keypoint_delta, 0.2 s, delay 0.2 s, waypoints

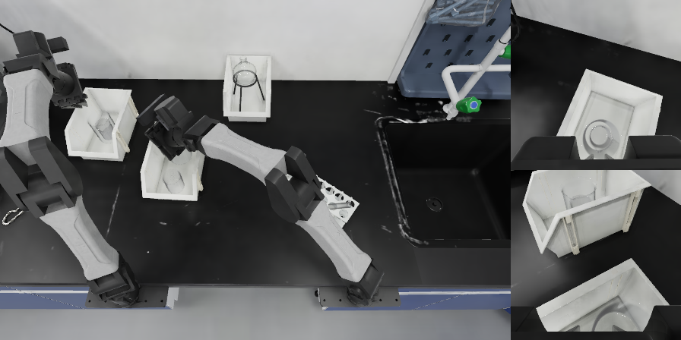R -253 746 521, -66 63 42, 54 0 84, 36. L -483 650 603, -15 78 61, 95 -4 29, 12. Camera 827, 0 86 52, 100 0 0

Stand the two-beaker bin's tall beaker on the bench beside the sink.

R500500500520502529482502468 L501501500503499502494500500
